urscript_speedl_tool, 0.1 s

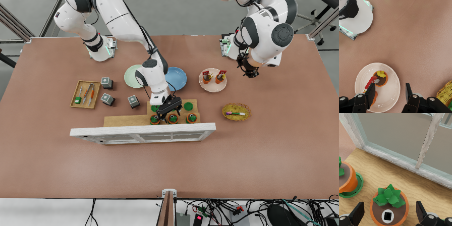R 4 816 253, 29 83 -48, -86 0 -51, 85. L 393 693 495, 11 95 29, 53 19 -83, 54. Camera 935, -2 94 33, 100 2 0

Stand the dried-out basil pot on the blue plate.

speedl(in_tool([0.001, 0.004, -0.003, 0.02, -0.01, 0.04]), a=5) # right
rq_move(20) # right
speedl(in_tool([0.000, 0.000, 0.000, 0.00, 0.00, 0.00]), a=5) # left
rq_move(99) # left
